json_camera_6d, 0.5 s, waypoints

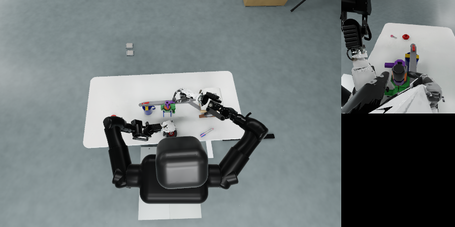R 27 -89 1032, -85 34 40, -21 -92 34, 32, tips -17 118 199, -17 167 214, -29 117 165, -49 121 160, -70 124 156. L 3 143 1207, 14 55 82, 87 -47 16, 82, tips 16 80 204, 17 189 204, 30 114 158, 51 119 153, 72 125 149. Camera 1207, 1 -35 -94
{"right": {"position": [0.027, -0.089, 1.032], "rotation": [-0.478, -0.202, -0.855, -0.213, -0.918, 0.335], "gripper": 0.032, "thumb": [-0.017, 0.118, 0.199], "index": [-0.017, 0.167, 0.214], "middle": [-0.029, 0.117, 0.165], "ring": [-0.049, 0.121, 0.160], "little": [-0.070, 0.124, 0.156]}, "left": {"position": [0.003, 0.143, 1.207], "rotation": [-0.472, -0.694, 0.543, 0.870, -0.467, 0.159], "gripper": 0.082, "thumb": [0.016, 0.080, 0.204], "index": [0.017, 0.189, 0.204], "middle": [0.030, 0.114, 0.158], "ring": [0.051, 0.119, 0.153], "little": [0.072, 0.125, 0.149]}}

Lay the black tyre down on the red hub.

{"right": {"position": [0.026, -0.088, 1.033], "rotation": [-0.474, -0.209, -0.855, -0.207, -0.918, 0.339], "gripper": 0.037, "thumb": [-0.017, 0.119, 0.199], "index": [-0.017, 0.165, 0.214], "middle": [-0.029, 0.117, 0.165], "ring": [-0.049, 0.121, 0.160], "little": [-0.070, 0.124, 0.156]}, "left": {"position": [0.003, 0.146, 1.210], "rotation": [-0.483, -0.703, 0.522, 0.869, -0.458, 0.188], "gripper": 0.039, "thumb": [0.015, 0.080, 0.204], "index": [0.017, 0.190, 0.203], "middle": [0.030, 0.114, 0.157], "ring": [0.051, 0.119, 0.153], "little": [0.072, 0.125, 0.149]}}
